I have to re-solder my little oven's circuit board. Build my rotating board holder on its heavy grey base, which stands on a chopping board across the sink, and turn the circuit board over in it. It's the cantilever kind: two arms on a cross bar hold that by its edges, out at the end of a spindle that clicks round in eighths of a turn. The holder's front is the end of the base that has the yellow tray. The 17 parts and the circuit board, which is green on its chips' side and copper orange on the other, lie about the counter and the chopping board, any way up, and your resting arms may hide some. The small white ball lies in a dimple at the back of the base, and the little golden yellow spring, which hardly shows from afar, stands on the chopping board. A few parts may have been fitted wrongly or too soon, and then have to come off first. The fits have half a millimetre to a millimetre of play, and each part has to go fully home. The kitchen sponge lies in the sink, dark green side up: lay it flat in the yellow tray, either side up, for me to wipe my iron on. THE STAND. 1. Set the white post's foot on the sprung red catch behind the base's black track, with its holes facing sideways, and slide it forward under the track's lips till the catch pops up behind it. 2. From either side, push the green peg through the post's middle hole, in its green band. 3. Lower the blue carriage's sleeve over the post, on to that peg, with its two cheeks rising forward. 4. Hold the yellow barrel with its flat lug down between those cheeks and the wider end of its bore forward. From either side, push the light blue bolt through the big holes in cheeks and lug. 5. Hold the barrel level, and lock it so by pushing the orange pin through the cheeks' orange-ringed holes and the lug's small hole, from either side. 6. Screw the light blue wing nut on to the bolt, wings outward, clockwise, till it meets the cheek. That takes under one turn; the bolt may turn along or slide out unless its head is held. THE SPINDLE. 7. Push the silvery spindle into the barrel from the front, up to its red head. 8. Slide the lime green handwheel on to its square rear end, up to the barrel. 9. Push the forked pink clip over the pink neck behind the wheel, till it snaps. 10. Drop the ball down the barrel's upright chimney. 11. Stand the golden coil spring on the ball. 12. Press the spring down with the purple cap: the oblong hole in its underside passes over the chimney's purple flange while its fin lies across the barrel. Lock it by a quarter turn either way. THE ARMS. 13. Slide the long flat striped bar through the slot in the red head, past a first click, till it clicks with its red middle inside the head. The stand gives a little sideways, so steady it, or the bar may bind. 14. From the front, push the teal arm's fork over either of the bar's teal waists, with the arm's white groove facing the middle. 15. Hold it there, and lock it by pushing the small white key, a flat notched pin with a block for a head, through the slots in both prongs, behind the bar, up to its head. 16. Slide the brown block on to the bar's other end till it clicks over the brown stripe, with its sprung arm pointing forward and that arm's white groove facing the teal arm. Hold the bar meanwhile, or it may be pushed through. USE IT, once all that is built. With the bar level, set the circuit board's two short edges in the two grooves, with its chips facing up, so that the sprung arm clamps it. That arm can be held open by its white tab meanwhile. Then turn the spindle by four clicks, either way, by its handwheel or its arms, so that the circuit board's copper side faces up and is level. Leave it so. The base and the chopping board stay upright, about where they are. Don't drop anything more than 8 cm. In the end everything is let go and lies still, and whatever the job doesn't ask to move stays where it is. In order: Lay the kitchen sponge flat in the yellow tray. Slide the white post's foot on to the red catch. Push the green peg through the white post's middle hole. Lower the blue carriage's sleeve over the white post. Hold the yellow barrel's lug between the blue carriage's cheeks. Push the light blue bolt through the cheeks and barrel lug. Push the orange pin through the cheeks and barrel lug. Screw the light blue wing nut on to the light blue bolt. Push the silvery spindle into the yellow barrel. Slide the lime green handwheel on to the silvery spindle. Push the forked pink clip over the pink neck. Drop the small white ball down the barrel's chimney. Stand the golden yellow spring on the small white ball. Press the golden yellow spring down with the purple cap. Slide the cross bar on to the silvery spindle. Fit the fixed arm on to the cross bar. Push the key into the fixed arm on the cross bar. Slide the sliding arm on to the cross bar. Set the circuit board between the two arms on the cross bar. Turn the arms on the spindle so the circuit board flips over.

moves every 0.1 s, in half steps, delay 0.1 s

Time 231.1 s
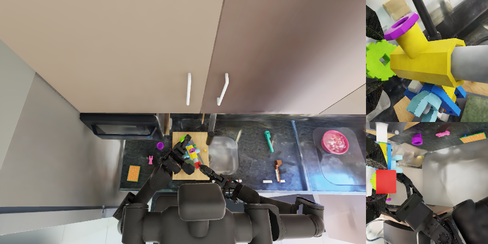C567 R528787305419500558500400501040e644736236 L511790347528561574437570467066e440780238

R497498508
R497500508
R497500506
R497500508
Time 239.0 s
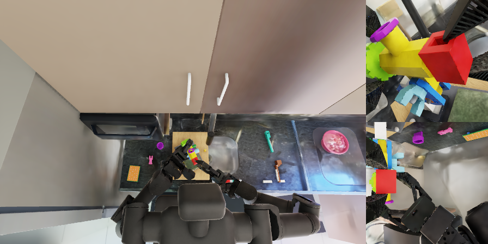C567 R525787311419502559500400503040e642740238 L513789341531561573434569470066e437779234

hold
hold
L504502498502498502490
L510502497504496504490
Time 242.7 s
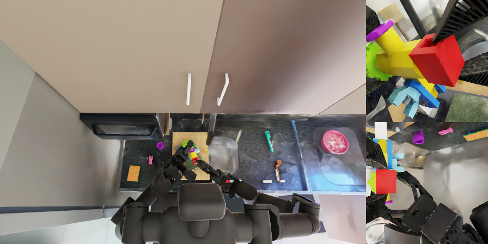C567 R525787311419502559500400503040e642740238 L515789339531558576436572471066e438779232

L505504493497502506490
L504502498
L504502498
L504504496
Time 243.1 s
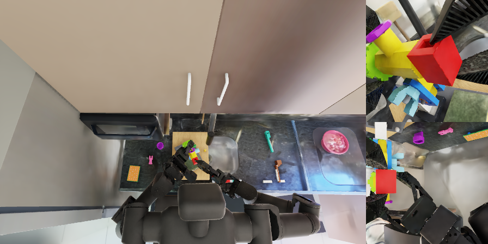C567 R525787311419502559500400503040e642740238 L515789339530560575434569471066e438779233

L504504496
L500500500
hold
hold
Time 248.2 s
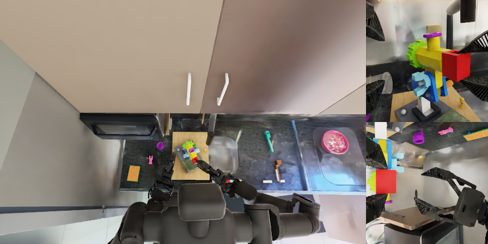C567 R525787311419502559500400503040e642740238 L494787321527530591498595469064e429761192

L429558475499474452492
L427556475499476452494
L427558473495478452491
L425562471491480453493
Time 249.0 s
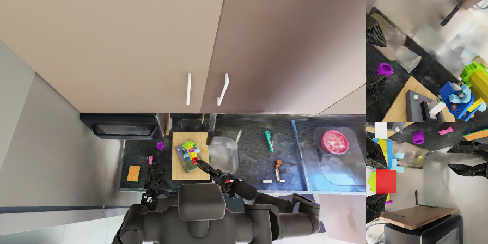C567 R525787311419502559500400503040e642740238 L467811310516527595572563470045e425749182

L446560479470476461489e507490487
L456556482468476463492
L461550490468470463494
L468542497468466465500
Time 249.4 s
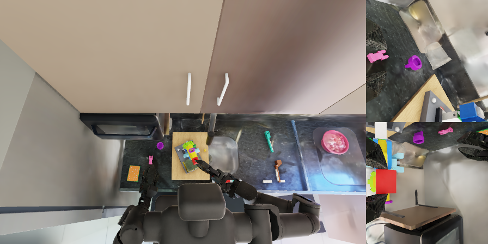C567 R525787311419502559500400503040e642740238 L458824306509546588591532474035e429748180

L475536507472464465500
L477528512475464466500
L481520514481470474500
L486508518490476481500
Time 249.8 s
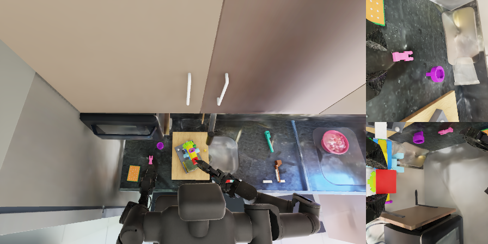C567 R525787311419502559500400503040e642740238 L455831306501562579600506494035e436753179

L489502513497486490500e501514512
L493496511e487504509
L498498504
hold
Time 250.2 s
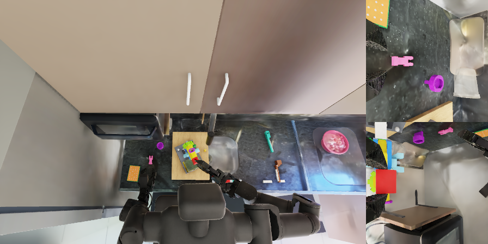C567 R525787311419502559500400503040e642740238 L453832307499563578600502499035e438755181

hold
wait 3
L500514520
L500528538
L500530542
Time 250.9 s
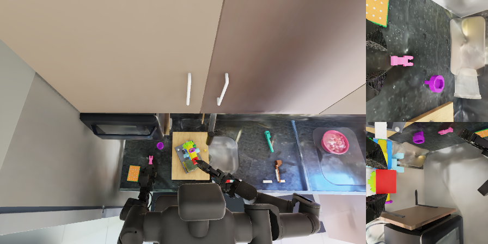C567 R525787311419502559500400503040e642740238 L453835310499563578600502500035e437758183

L500524538e482528540
L501520530e479520534
L501516526
L501510514
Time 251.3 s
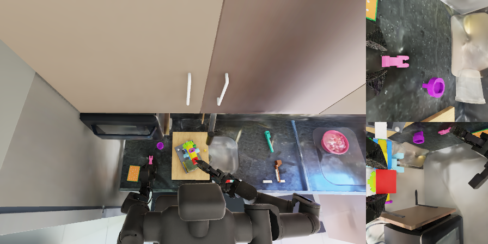C567 R525787311419502559500400503040e642740238 L453839316499563578600502500035e436763189

L501504506
L500500500500500500466
L502500500498500500466
L502500500498502500474
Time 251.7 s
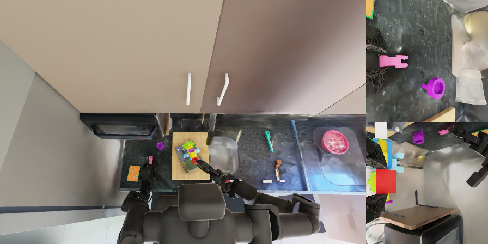C567 R525787311419502559500400503040e642740238 L453840317499563578600502500023e436764190

L500500500500502500482
L500500500500500500482
L500500498500500500482
hold
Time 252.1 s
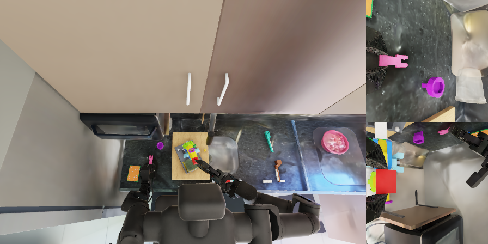C567 R525787311419502559500400503040e642740238 L453839317500563578600502499019e435763190

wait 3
L500478500
L500456500
L502440500508506499490
L508440495516512498490
L516452480530522503490
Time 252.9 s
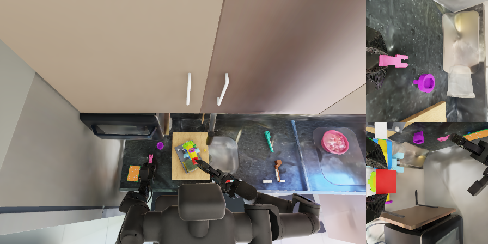C567 R525787311419502559500400503040e642740238 L455829317504559581600501495019e433759187

L525462471541530506490
L532478459539530512490
L528472463542526518490
L531464471541524524490
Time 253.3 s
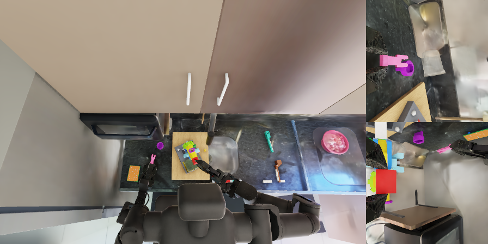C567 R525787311419502559500400503040e642740238 L460818313518530594596515477019e430753183

L528462477539520528490
L527454487539518532490
L527454493538516536490
L528450501536514541490
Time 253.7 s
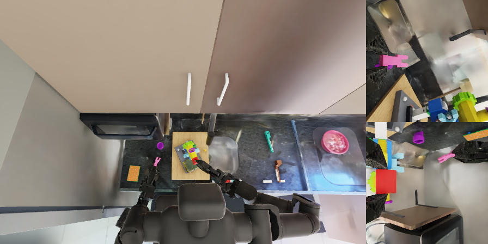C567 R525787311419502559500400503040e642740238 L467809309528509596585545472019e430753183

L527448509536512543490
L530446517534510543490
L531446525533510545490
L535448533529510547490
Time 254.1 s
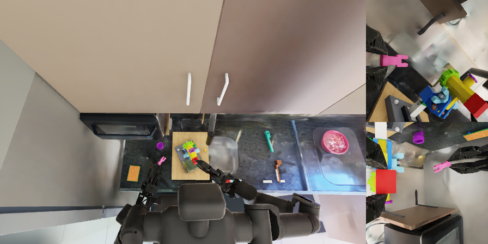C567 R525787311419502559500400503040e642740238 L474800311536497593562576479019e430755185

L538448538527510548490
L545450550525512548490
L550454559525512550490
L557458571523514548490
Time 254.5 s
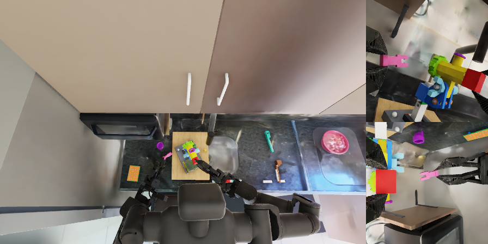C567 R525787311419502559500400503040e642740238 L482793320545497589528596490019e430759189

L564464574519514544490
L558470560513510531490
L555476545510508517490
L542488522505504508490
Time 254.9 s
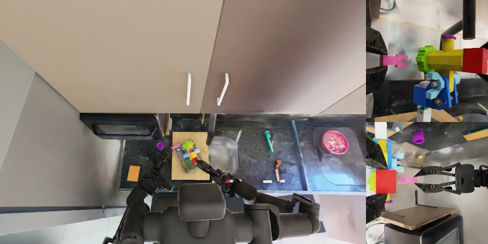C567 R525787311419502559500400503040e642740238 L494789331553501585503600497019e430765197

L531492509
L518496500
L508496501
L502496502
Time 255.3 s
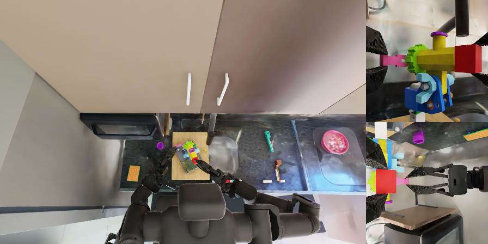C567 R525787311419502559500400503040e642740238 L497788332553501585502600497019e432768199

L502496502
L502498502
L502498502
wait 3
L504500498
L510500495500498498490
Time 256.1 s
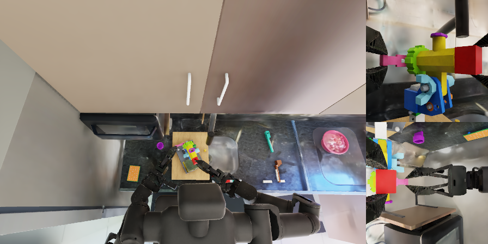C567 R525787311419502559500400503040e642740238 L498788332553501585502600498019e433768199

L509500493
L512500495
L512500499
L512498501
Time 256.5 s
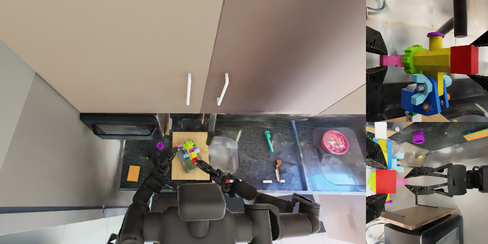C567 R525787311419502559500400503040e642740238 L500788332552500585503600498019e434768199

L510498503
L511500505
L511500505
L511500505
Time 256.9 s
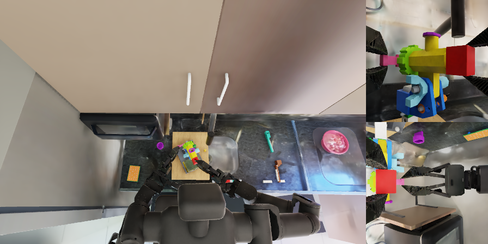C567 R525787311419502559500400503040e642740238 L502788332552500585503600498019e435769199

L511500505
L511500505
L511500505
L513500505
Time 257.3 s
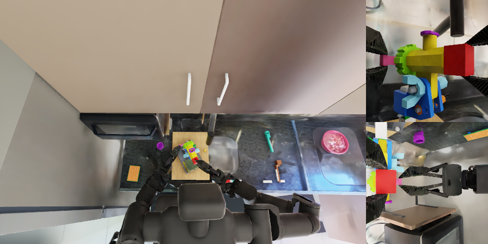C567 R525787311419501559501400503040e642740238 L504788333552500585503600498019e437770200

L512500503
L512500503e495502511
L513502505e493502511
L513500505
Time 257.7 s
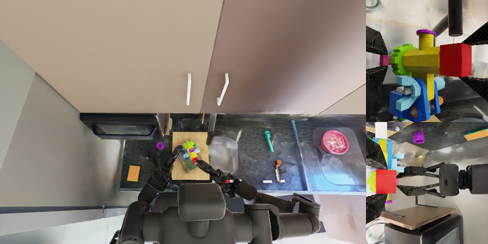C567 R525787311419501559501400503040e642740238 L506788334552500586503600498019e437771201

L508500501
L500500500
hold
hold
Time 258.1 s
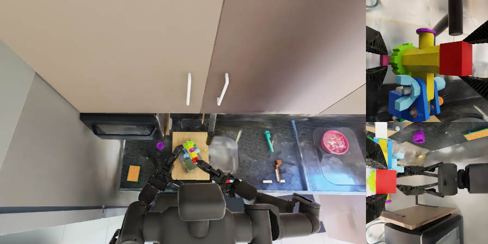C567 R525787311419501559501400503040e642740238 L506788335552500586503600498019e437771202

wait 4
L502500500500498500514
L502500500500498500512
L502500500500500500510
hold
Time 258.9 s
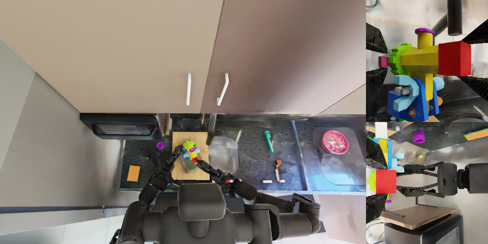C567 R525787311419501559501400503040e642740238 L506788335552500586503600498029e437771202

hold
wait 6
L491500489
L486500479
L478506464496500498500
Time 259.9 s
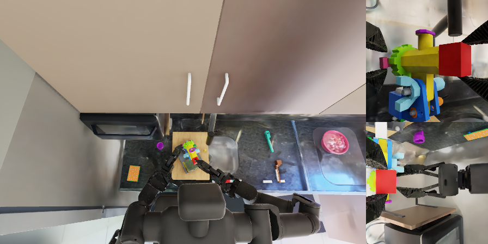C567 R525787311419501559501400503040e642740238 L505788333552500586503600498029e436770200

L474510456495500494500
L474528464486498483500
L477544474475496474500
L480554486469496467500
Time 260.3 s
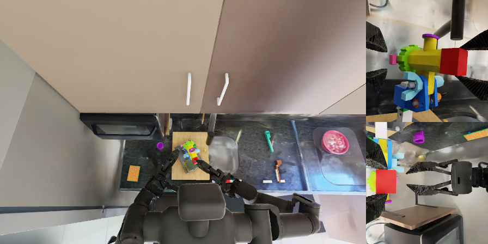C567 R525787311419501559501400503040e642740238 L500791327550502586515598489029e434766196

L485558493466496461500
R500500498507498487490 L488556499464494459500
R502500498512498475490 L492550503464494459500
R504500500515498464490 L494546503466494459500
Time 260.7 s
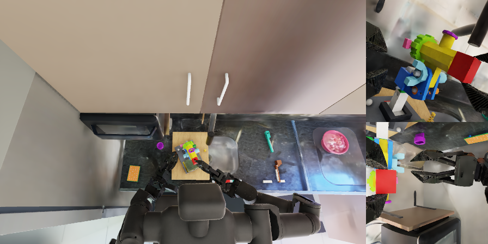C567 R525787311419506558491400499040e643739238 L497802326549510587543584466029e435767195

R504500498516498460490 L494544505466494459500
R504498498518500458490 L496542504466494459500
R504498500518500458490 L497540506466494459500e499508512
R502498500518498458490 L497542506464494461500e493506515
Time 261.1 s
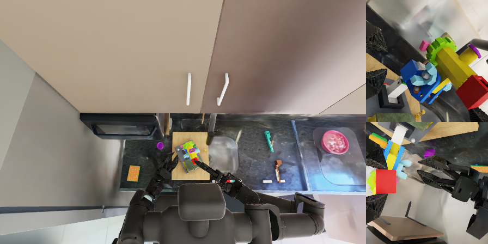C567 R525787311423523559462409486040e645735239 L496810327548517586567556451029e438768196

R502496500518498458490 L500544504462498464500
R502496500518498458490 L500544504462498464500
R500496500518498458490 L495544509460496464500
R500496500520498458490 L491540509463496472500
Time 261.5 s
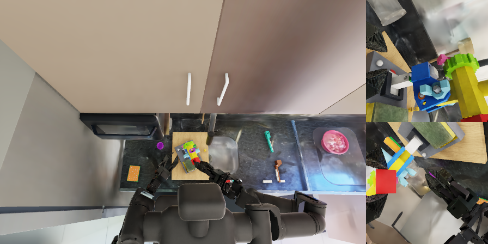C567 R525787311432538562436428474040e645735240 L496820328553527581579519442029e438770199

R498496500520498458490 L491534509470496477500e488506519
R498496500518498458490 L495522507480498484500e482502518
R498496500518498460490 L498516502487500493500
R498496502518498460490e477542512 L502508498494500497500
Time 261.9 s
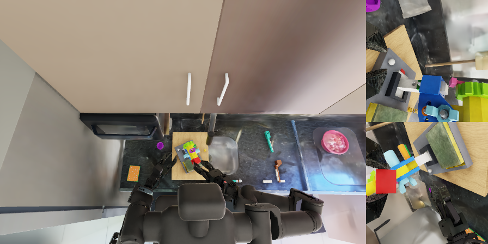C567 R526787311445549568418455465040e642739243 L494826329554534577581500442029e437771202

R496496500518498458490e470550517
R496496500518500458490
R496496500520498460490 Le486498505
R494496501515498468490 Le486498505
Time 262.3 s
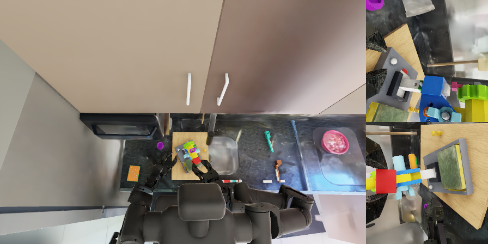C567 R526786311459554573409484461040e637747247 L494826329554534577582499442029e437771202

R494496501510498477490
R494496501505498489490
R496498498
hold
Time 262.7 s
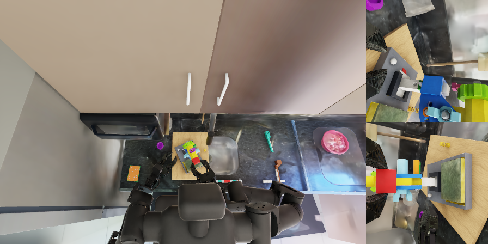C567 R525786311465555576409499459040e632752251 L494826329555534576581499442029e436771202

hold
hold
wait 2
R500500500500500500514 L514508519
R500500500500500500512 L528516535
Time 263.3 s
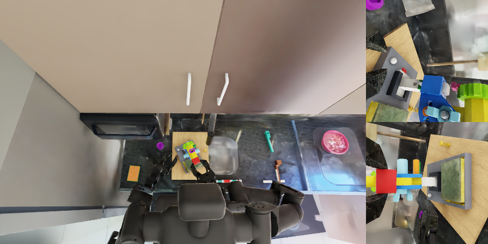C567 R525786311465555576409499459040e632752251 L495826330555534576581499442029e436771203

R500500500500500500511 L530514539
L526512536
L519512528
L519510524e495510533
